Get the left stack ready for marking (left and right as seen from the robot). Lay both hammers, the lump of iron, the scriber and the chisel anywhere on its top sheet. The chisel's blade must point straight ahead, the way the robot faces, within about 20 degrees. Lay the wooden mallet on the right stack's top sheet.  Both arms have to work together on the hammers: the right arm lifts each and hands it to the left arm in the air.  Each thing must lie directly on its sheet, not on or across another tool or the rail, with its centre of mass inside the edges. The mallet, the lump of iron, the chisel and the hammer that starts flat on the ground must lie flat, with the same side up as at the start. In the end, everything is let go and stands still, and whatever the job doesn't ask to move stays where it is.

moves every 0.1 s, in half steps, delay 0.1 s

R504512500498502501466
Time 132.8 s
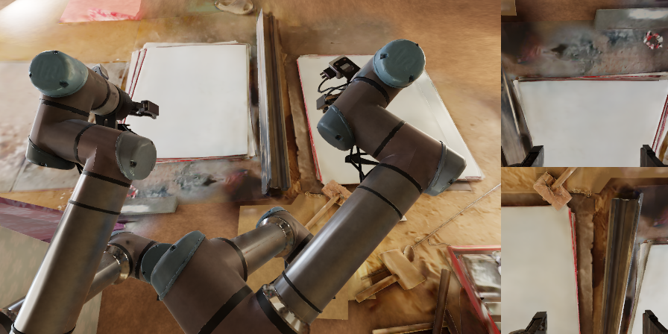C560 R563642378501586550400501499088 L421644375498587548400499498088

R508524498497506499466
R521560498494512501466
R534592496489520501490
R546634494485528501481
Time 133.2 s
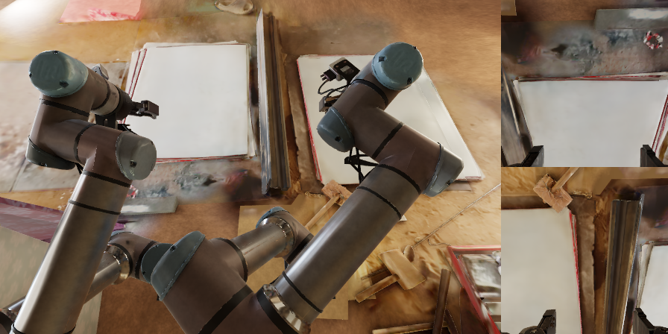C560 R564646378502587549400501501066 L421644375498587548400499498088

R559666492481534503495
R565688491479538502500
R570702491478542505500
R570708488476542506500
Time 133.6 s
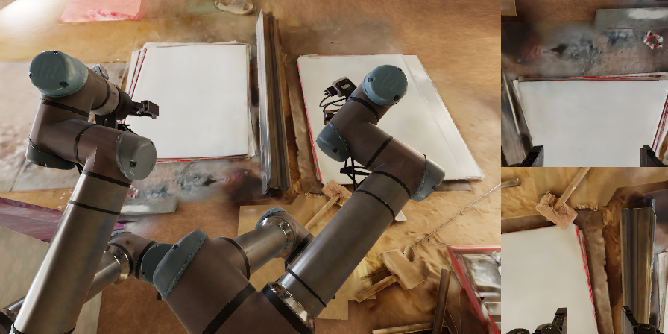C560 R572667377508591541401501517054 L421644375498587548400499498088

R570712488477544508500
R572712487477544508500
R572712487478544509500
R572712487478544509500
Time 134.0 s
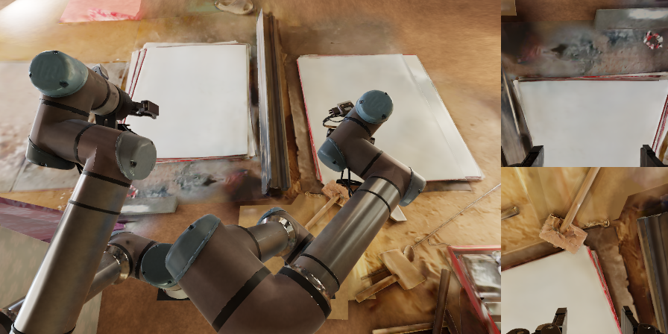C560 R579689376511594531405500532054 L421644375498587548400499498088

R572712487479544511500
R571712486479544511500
R571712486480544513500
R565698486480542513500
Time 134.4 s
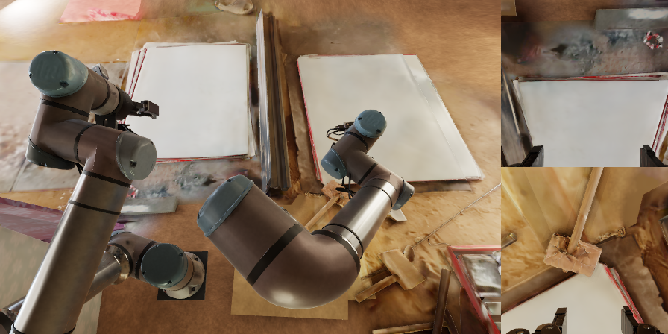C560 R588715375511597520413500549054 L421644375498587548400499498088

R559684487482538514500
R546646489485530510500
R537612492490524507500
R524574494494516505500
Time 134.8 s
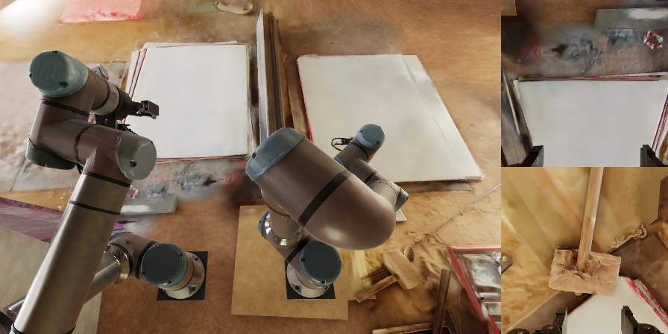C560 R596738373508599511422500563054 L421644375498587548400499498088

R514544497497510504500
R508524498
R504512498
R502506499
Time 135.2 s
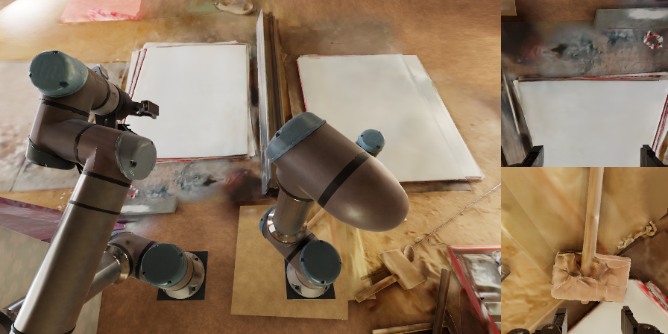C560 R598743373508599509425500566054 L421644375498587548400499498088

hold
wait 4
R494504492494502501500
R485508483490504503500
R467534463480508510500
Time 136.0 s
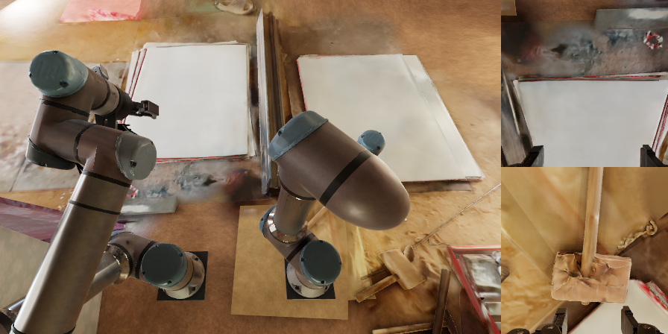C560 R598744372507599508425500567054 L421644375498587548400499498088

R454558445472512515500
R453592443472512515500
R454620445472512515500
R465616459480508510500
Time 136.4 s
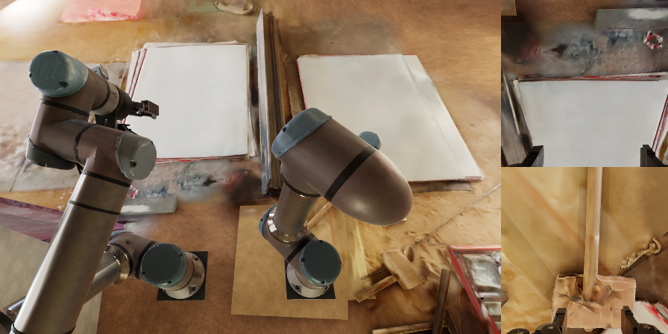C560 R593750368502600499428502570054 L421644375498587548400499498088

R477602474488506506500
R487570484493502504500
R494542492
R495522496
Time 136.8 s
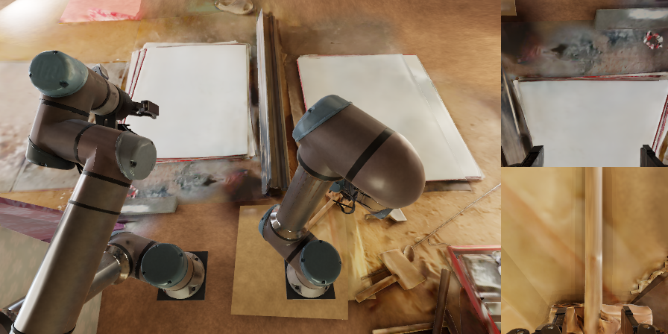C560 R590763364499600493430504571054 L421644375498587548400499498088

R499510498
R499504498
hold
hold
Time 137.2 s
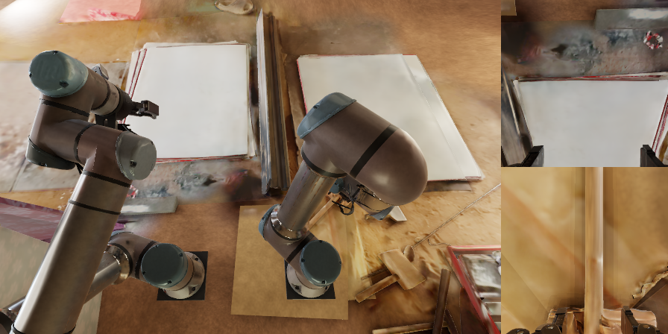C560 R590765363498600492430504571054 L421644375498587548400499498088

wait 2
R495506496
R492514493
R487534489
R484552486
R485556488
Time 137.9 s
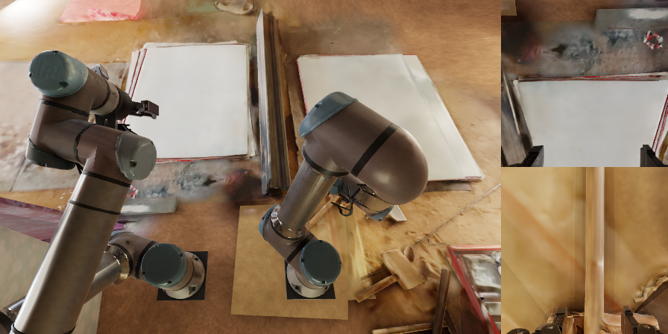C560 R589767362498600492430505571054 L421644375498587548400499498088

R488556490
R492548493
R495540496
R496528497500500500477
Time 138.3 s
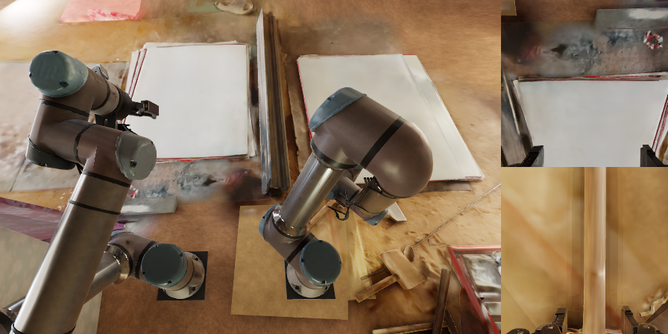C560 R587773361498600492430505571054 L421644375498587548400499498088

R499518498500500500477
R500510500500500500471
R500506500500500500472
R500504500502500499480
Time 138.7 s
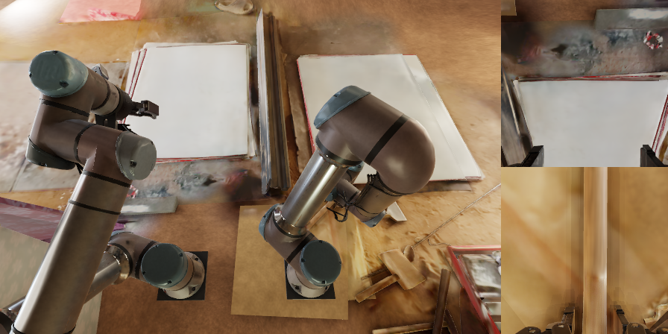C560 R587776361498600492430505571035 L421644375498587548400499498088

R500502500502500499489
R500500500500500500475
R500498500500502500475
R500484500500502500477
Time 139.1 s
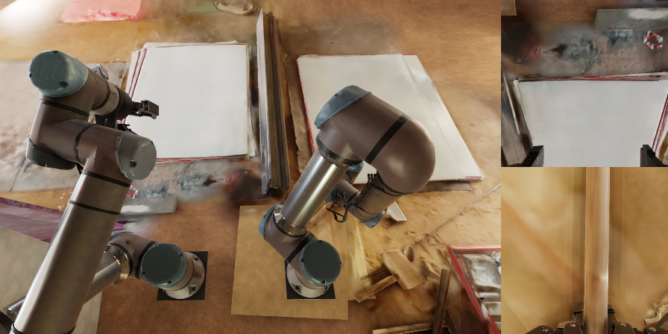C560 R587776361499600492430505571023 L421644375498587548400499498088

R500470500500502500477
R501428502500500500477
R501392502
R501358502
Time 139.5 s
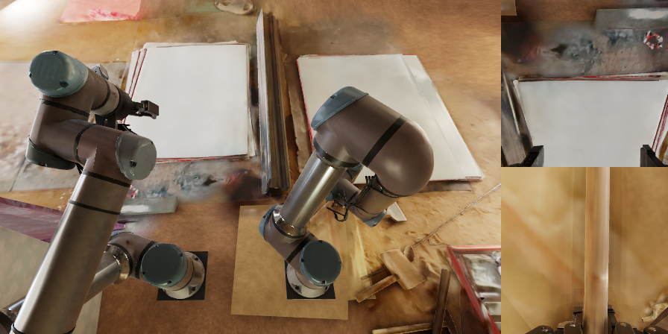C560 R587771361499600492430505571023 L421644375498587548400499498088

R501338502
R500354500
R500378500
R500416500
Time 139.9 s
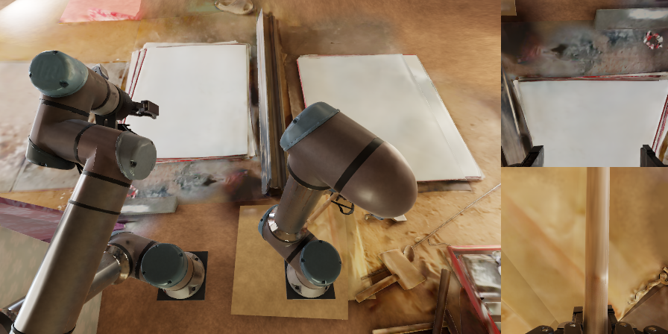C560 R587756361499600492430505571023 L421644375498587548400499498088

R500448500
R500472500
R501486502
R501492502
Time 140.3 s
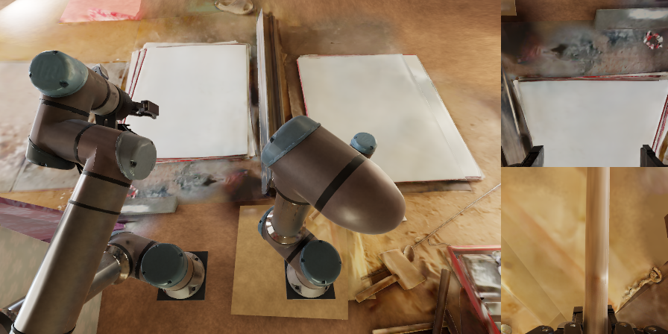C560 R587748361499600492430505571023 L421644375498587548400499498088

R501496502
hold
hold
hold
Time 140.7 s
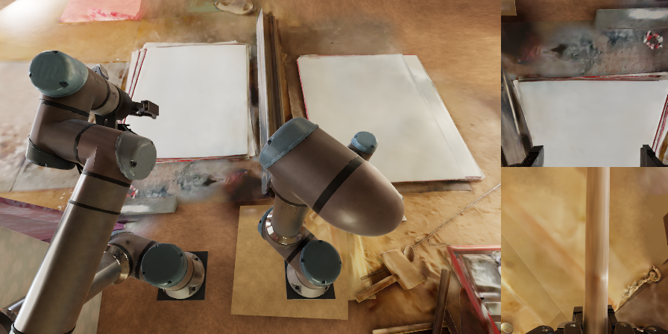C560 R587747361499600492430505571023 L421644375498587548400499498088

hold
R507502514
R516504526
R539506566504502498490
R557510601
R581516643507502496490
R597520675507500496490
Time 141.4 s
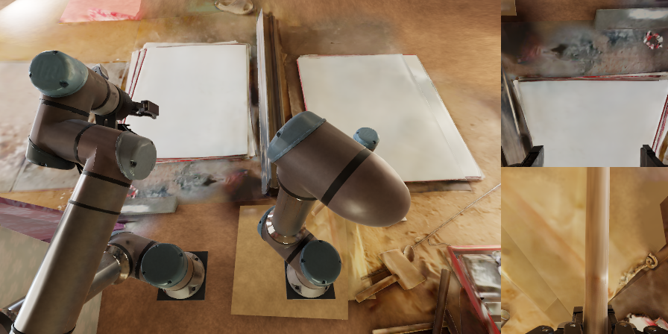C560 R592748370499600493430504571023 L421644375498587548400499498088

R609528696509500495490
R614534707509500495490
R617542712509500495490
R618550714510500497490
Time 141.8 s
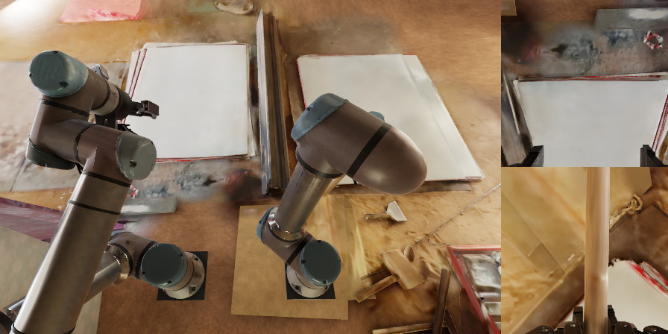C560 R606751393501600497430503571023 L421644375498587548400499498088

R616566710510500497490
R613578705510500497490
R600596680507500496490
R586610656507502496490
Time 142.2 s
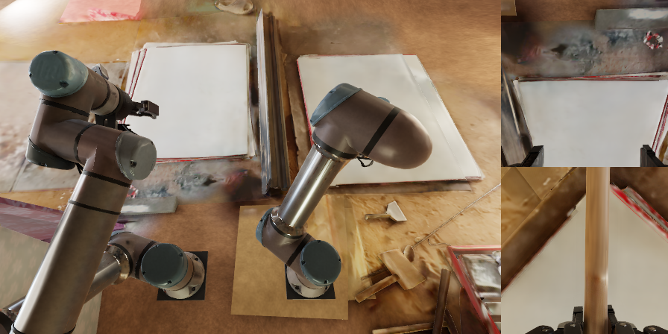C560 R618757416503600500430502571023 L421644375498587548400499498088

R563608614
R543600579
R527584547
R514568527
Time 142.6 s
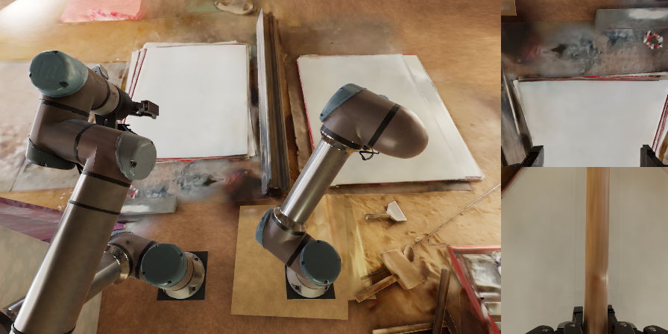C560 R627771432504600503430501572023 L421644375498587548400499498088

R506548512
R503530505
R501518502500500500524
R500508500500500500524
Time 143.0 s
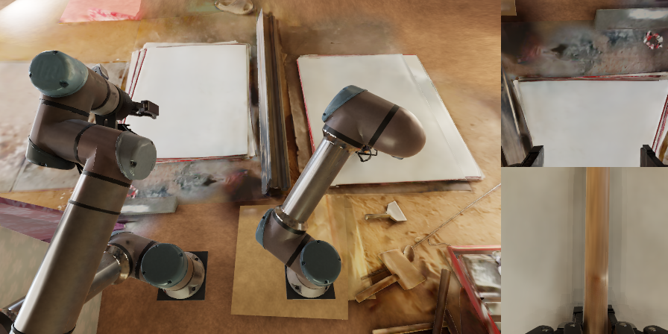C560 R628776433504600503430501572023 L421644375498587548400499498088

R500504500500500500524
R500502500500500500524
R500500500500500500516
hold
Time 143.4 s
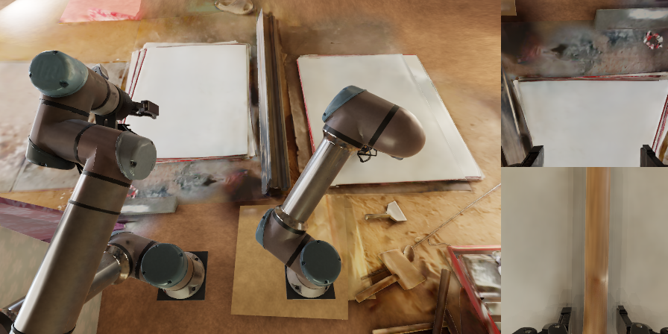C560 R628777433504600503430501572047 L421644375498587548400499498088

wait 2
R499484498
R499468498
R502432487
R505396475
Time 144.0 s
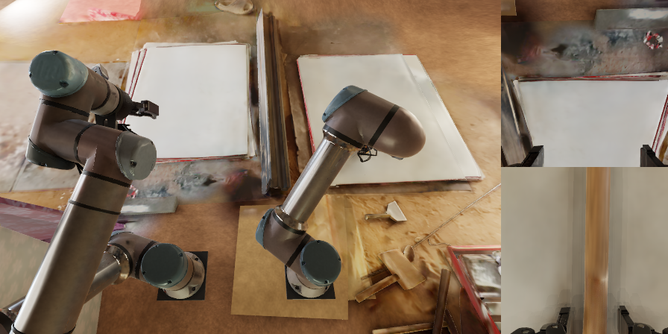C560 R628775433504600503430501572047 L421644375498587548400499498088

R512370444498498501500
R518352418
R522344382
R528342355499496503500
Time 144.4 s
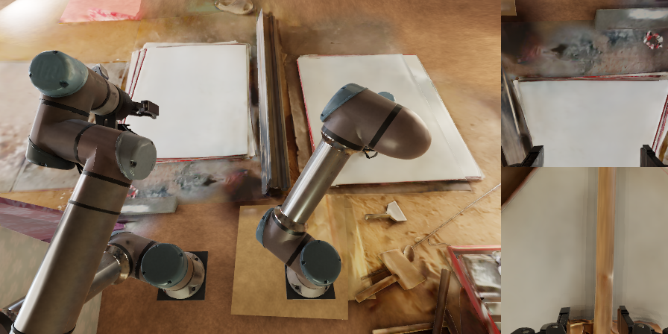C560 R630759427504600503430501571047 L421644375498587548400499498088

R532348328
R535356311
R537366298499496503500
R539374288499494503500
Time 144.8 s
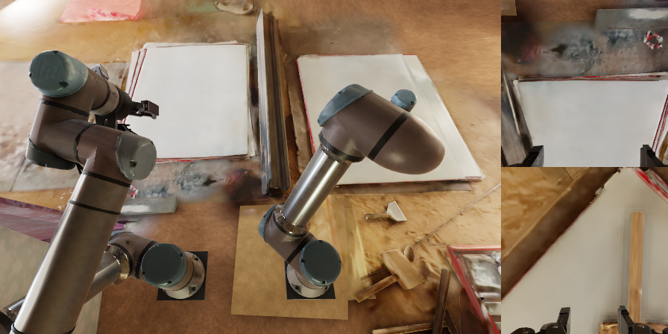C560 R633743409503600502429501570047 L421644375498587548400499498088

R541384283499494503500
R540390278498494501500
R539398275
R539402272498494501500
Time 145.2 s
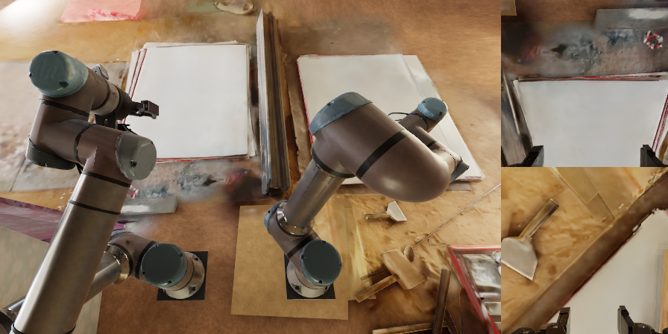C560 R639727380502600502427500569047 L421644375498587548400499498088

R539408270
R540410269
R539414268499494503500
R539418268
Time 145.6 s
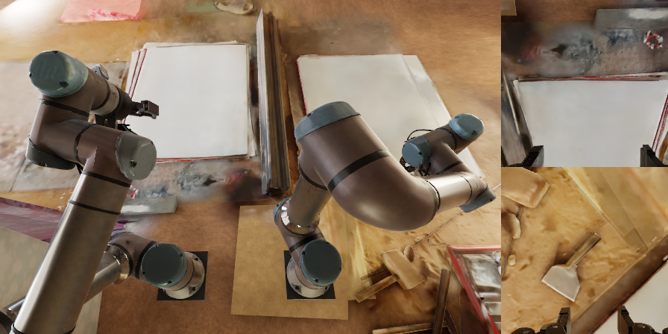C560 R645715352502600501426500567047 L421644375498587548400499498088

R541420267499494503500
R540422265499494503500
R540426265499494503500
R542426264
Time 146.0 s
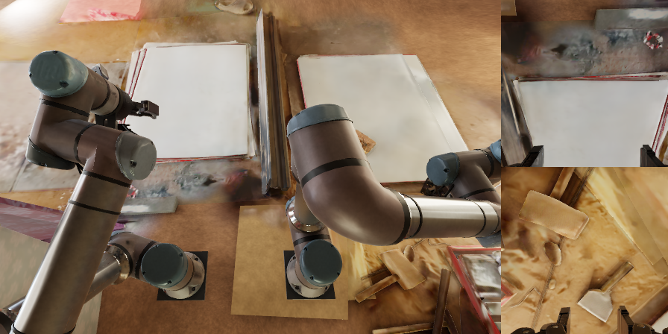C560 R650707328501600501424500565047 L421644375498587548400499498088

R540430277498496501500
R536436292
R528448332498496501500
R522460369
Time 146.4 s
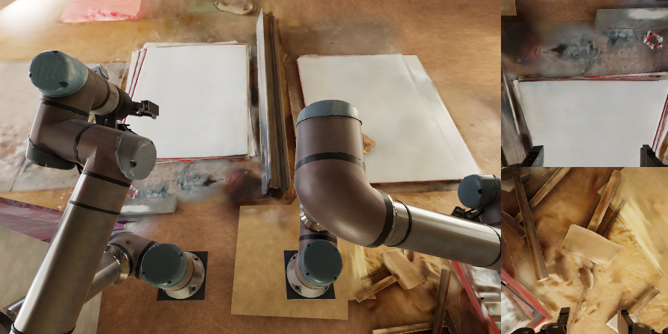C560 R655699301500600501423499564047 L421644375498587548400499498088

R514474414
R506484447
R503492471
R502496486
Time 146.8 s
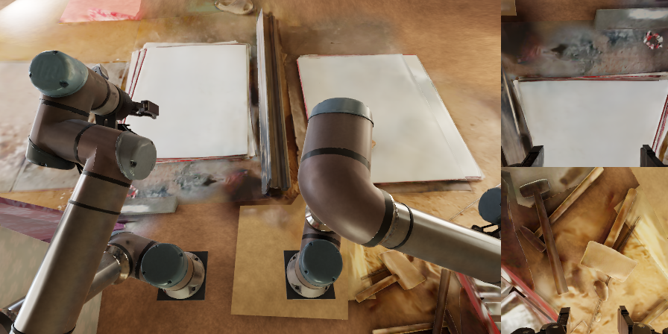C560 R657695289500600501423500563047 L421644375498587548400499498088

R501498493
R500498496
hold
hold
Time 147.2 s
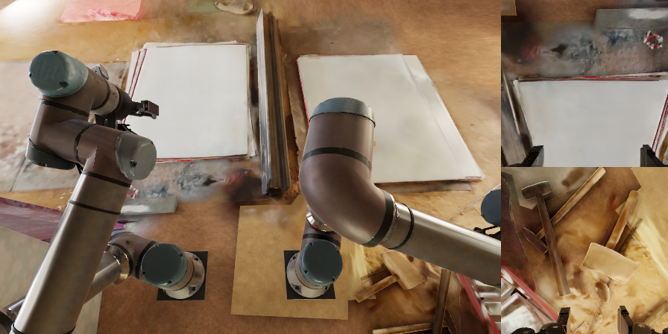C560 R657695288500600501422499563047 L421644375498587548400499498088

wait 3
R498506492
R497514481502498499500
R495532451504492498500
R492550423507488496500
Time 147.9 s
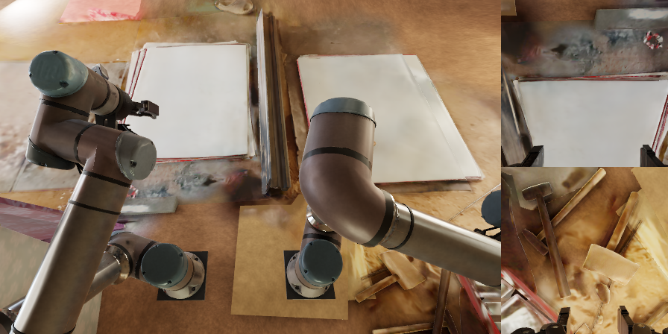C560 R657696286500600501422499563047 L421644375498587548400499498088

R488572389511484494500
R483592363512480494500
R481608346514478493500
R480620335516476492500
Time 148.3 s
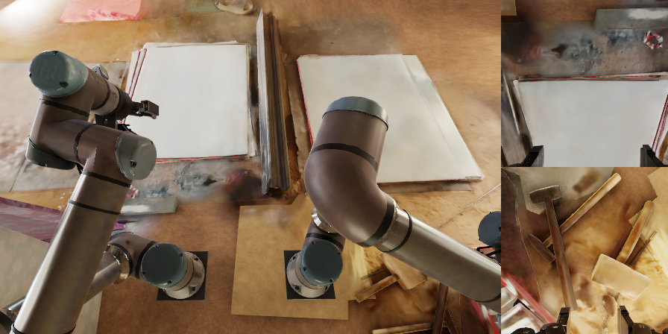C560 R656703274501600504419499558047 L421644375498587548400499498088

R479630333517476493500
R479636333517474493500
R478646340515476494500
R478654345515476494500
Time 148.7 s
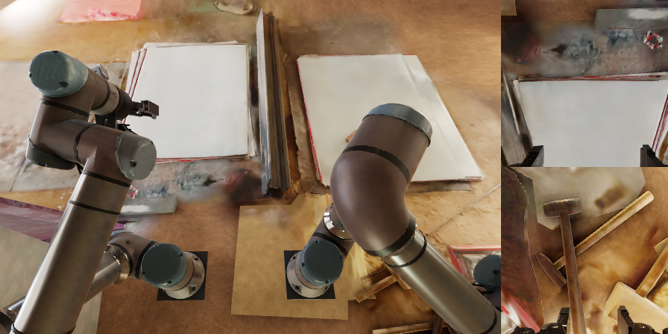C560 R653720252503599512412497548047 L421644375498587548400499498088

R481666359513478495500
R483674371513480495500
R486672399512484496500
R487666423510488497500
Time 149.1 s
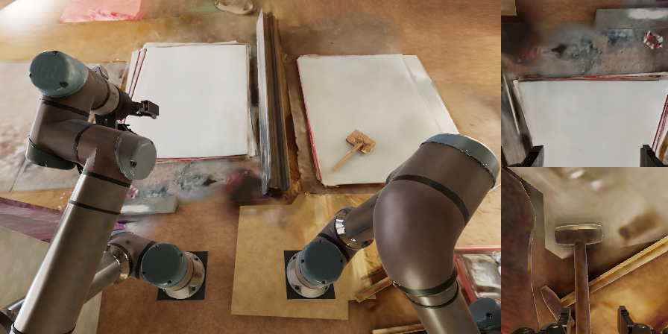C560 R652737236504598517409496541047 L421644375498587548400499498088

R491638453506492499500
R494608471
R497572486
R497544495
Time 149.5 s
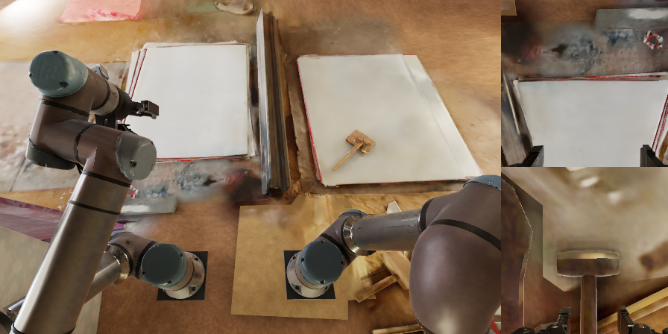C560 R650754229504598520407496537047 L421644375498587548400499498088

R499524498
R498512501
R499506503
R499504503
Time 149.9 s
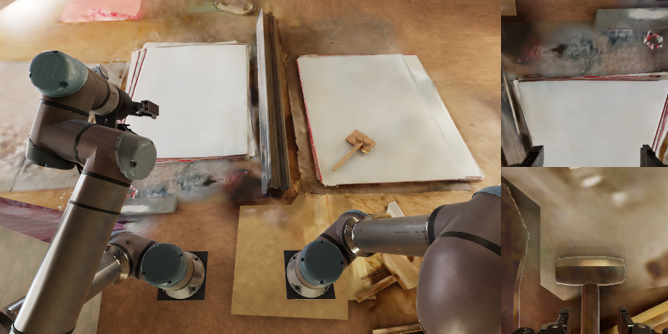C560 R650758228503598520407496536047 L421644375498587548400499498088

hold
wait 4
R502514499
R502530499
R500548500502502499500
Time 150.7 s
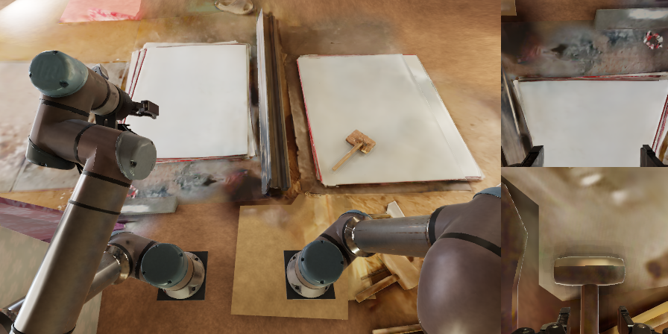C560 R650759229503598521407496536047 L421644375498587548400499498088

R500562500
R500560500
R499556498
R499540498500500500482
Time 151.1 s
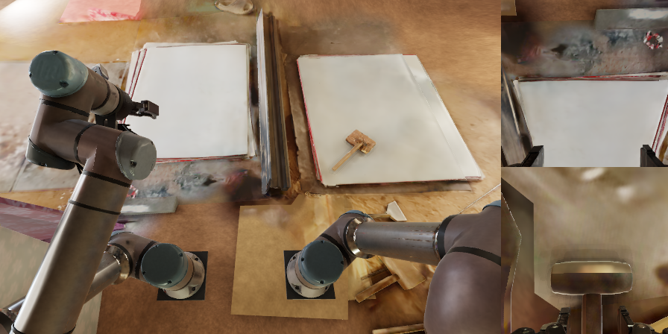C560 R650765229504598521407496537047 L421644375498587548400499498088

R499526498500500500482
R499516498500500500476
R499508498500500500477
R500504500500500500484
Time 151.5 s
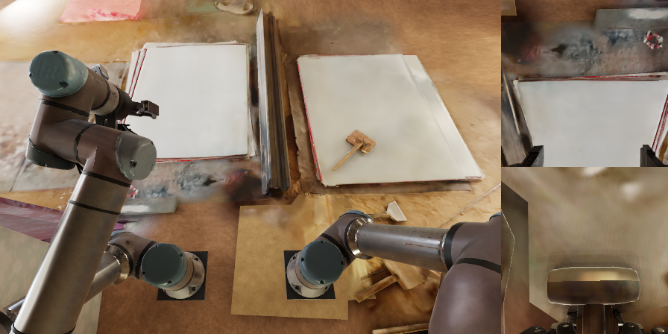C560 R650769229504598521407496537031 L421644375498587548400499498088

R500502500500500500489
R500500500500500500476
R500498500500500500477
R498486501500500500478
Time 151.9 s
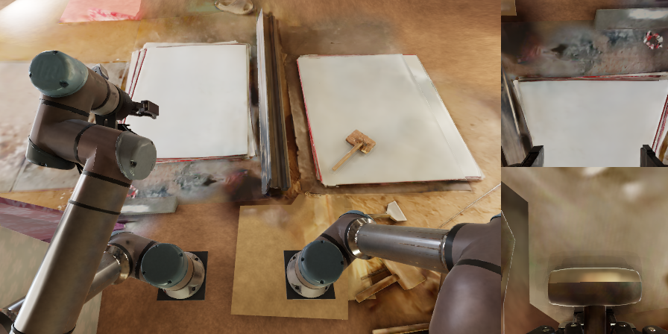C560 R650769229504598521407496537022 L421644375498587548400499498088

R498472501500500500478
R498430501500500500478
R501390497
R503356496
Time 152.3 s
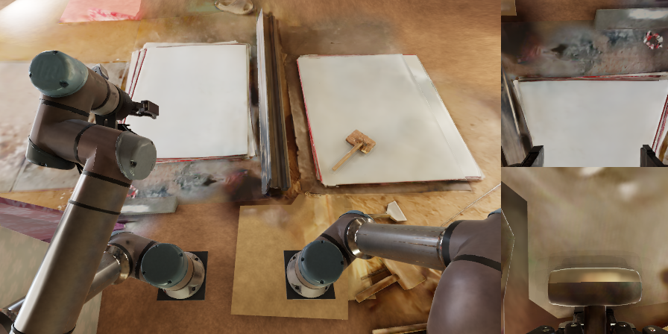C560 R650766229504598522407495537022 L421644375498587548400499498088

R503334496
R503352496
R501374497
R502414499
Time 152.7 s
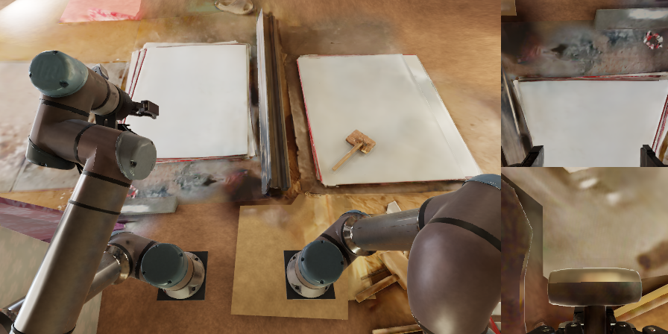C560 R650749229504598522407495537022 L421644375498587548400499498088

R502446499
R502470499
R502484499
R501490497
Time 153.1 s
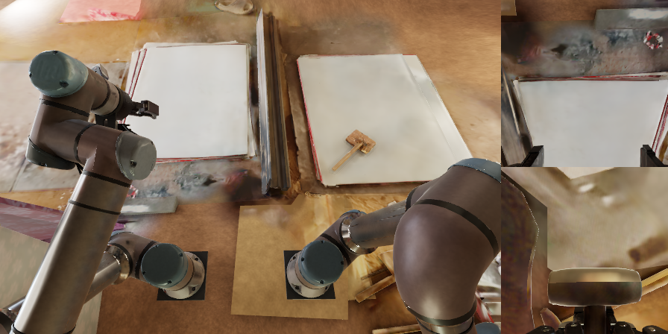C560 R650742229504598522407495537022 L421644375498587548400499498088

R501494497
R501496497
hold
hold
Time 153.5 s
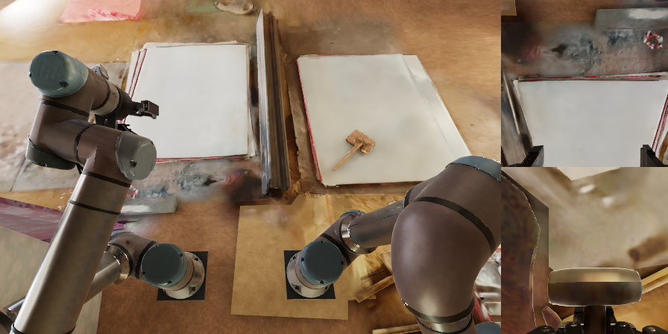C560 R650740229504598521407496537022 L421644375498587548400499498088

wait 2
R501488502
R500474504
R500446530500492500490
R498424557498486501490
R498414605496474502490
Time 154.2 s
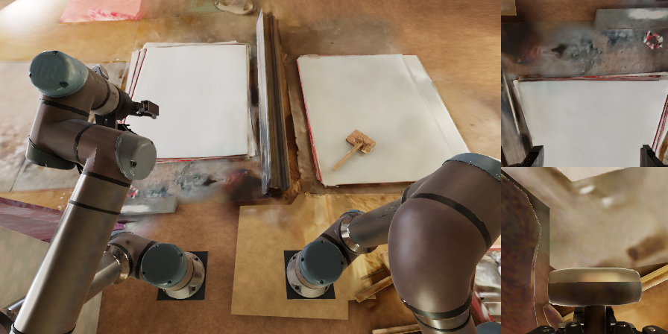C560 R650738229504598521407496536022 L421644375498587548400499498088

R497414646496466500490
R496426678496458500490
R492440702496452500490
R492454714494448501490
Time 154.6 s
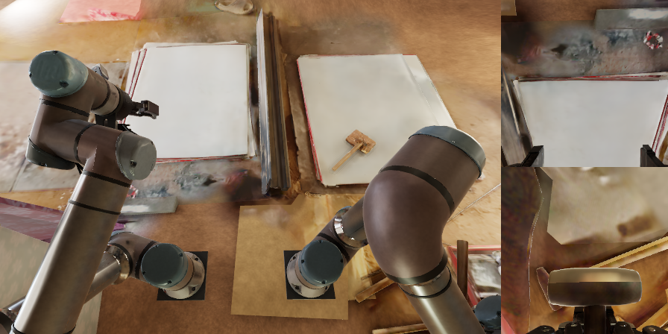C560 R650727245501598520403497524022 L421644375498587548400499498088

R491464721494446501490
R490474724494446501490
R490480724494446501490
R485486724494446501490
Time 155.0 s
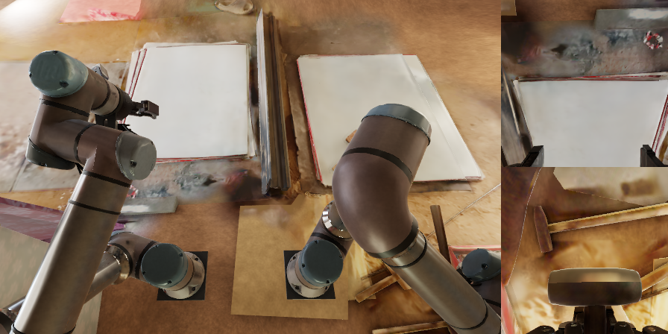C560 R650722271497598517400497502022 L421644375498587548400499498088

R483488723493446499490
R469492719495444498490 L512506501502506499463
R458492714495444498490 L522512502503510501463
R439494708494442497490 L555532505506528499463
